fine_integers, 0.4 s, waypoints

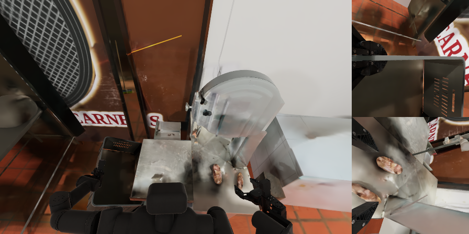R 265 -428 670, 74 34 -58, 39 -92 -3, 108. L 423 639 344, 57 49 -66, 15 -85 -51, 11. Camera -72 -46 1602, 67 3 -74, 4 -100 0
26459,-42770,67013,-25711,-5042,-13115,10800,42278,63914,34416,-24506,301,-8269,1130

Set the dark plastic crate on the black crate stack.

26459,-42770,67013,-25711,-5042,-13115,10800,41890,61394,31416,-25650,110,-8236,0
